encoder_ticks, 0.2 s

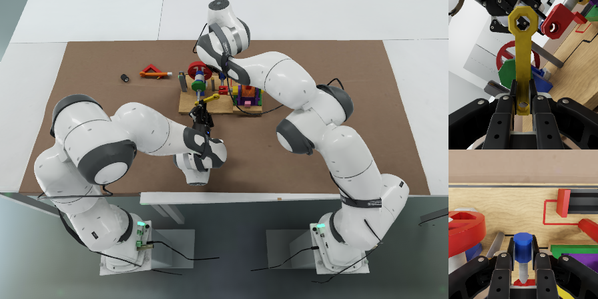R joints 46 46 -19 -59 12 104 33, 615 30 96, 0 0 -100, -3 -100 0, 22. L joints -57 12 -4 -149 126 99 -110, 472 112 91, 100 -2 0, -1 -56 -83, 16. Camera -179 1 1049, 42 2 -91, 0 -100 -2
2570,2575,1837,1375,2189,3233,2418,22,1397,2190,2008,351,3485,3175,801,16

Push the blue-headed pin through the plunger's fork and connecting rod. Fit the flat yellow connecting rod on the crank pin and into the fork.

2570,2575,1837,1375,2189,3232,2418,0,1400,2194,2006,353,3490,3177,800,0
